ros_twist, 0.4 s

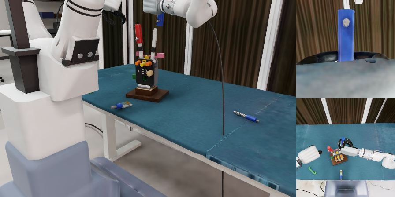R 475 -13 398, 91 31 -27, -29 95 10, 23, tips -9 99 118, -26 118 148, -24 69 86, -40 74 73, -55 78 62. L 411 188 335, 52 7 -85, 30 -95 10, 33, tips -12 93 122, 3 124 151, 10 72 83, 28 75 80, 45 79 71. Camera -314 -648 377, 70 63 -35, 67 -74 0

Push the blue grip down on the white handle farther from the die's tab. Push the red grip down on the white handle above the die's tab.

right_twist: {linear: {x: -0.003, y: 0.044, z: -0.005}, angular: {x: 0.00, y: 0.00, z: 0.00}}
right_gripper: {position: 0.000}
right_thumb: {thumb_x: 0.000, thumb_y: 0.000, thumb_z: 0.000}
right_index: {index_x: 0.000, index_y: 0.000, index_z: 0.000}
right_middle: {middle_x: 0.000, middle_y: 0.000, middle_z: 0.000}
right_ring: {ring_x: 0.000, ring_y: 0.000, ring_z: 0.000}
right_little: {little_x: 0.000, little_y: 0.000, little_z: 0.000}
left_twist: {linear: {x: -0.013, y: 0.113, z: -0.022}, angular: {x: -0.01, y: 0.00, z: -0.01}}
left_gripper: {position: 0.040}
left_thumb: {thumb_x: 0.000, thumb_y: 0.000, thumb_z: 0.000}
left_index: {index_x: 0.000, index_y: 0.000, index_z: 0.000}
left_middle: {middle_x: 0.000, middle_y: 0.000, middle_z: 0.000}
left_ring: {ring_x: 0.000, ring_y: 0.000, ring_z: 0.000}
left_little: {little_x: 0.000, little_y: 0.000, little_z: 0.000}
